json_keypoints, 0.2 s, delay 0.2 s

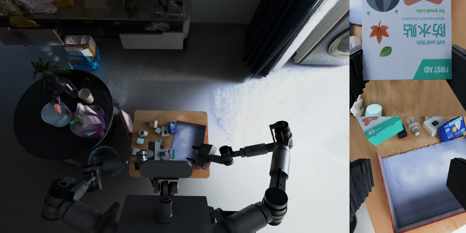R 309 -143 207, 27 58 -77, 90 -44 -1, 72. L 312 52 155, 16 -31 -94, -99 0 -17, 66. Camera 63 -20 1529, 35 -1 -94, 2 -100 1
{"right": {"points": [276.1, -212.2, 299.3, 267.6, -123.0, 207.1, 350.4, -163.2, 206.5]}, "left": {"points": [292.1, 89.9, 266.9, 269.2, 52.0, 147.3, 354.0, 52.3, 161.9]}}

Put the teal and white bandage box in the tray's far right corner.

{"right": {"points": [284.5, -156.8, 276.5, 265.4, -64.1, 189.6, 355.0, -83.3, 198.1]}, "left": {"points": [292.1, 89.9, 266.9, 289.2, 52.1, 150.7, 334.1, 52.3, 158.5]}}
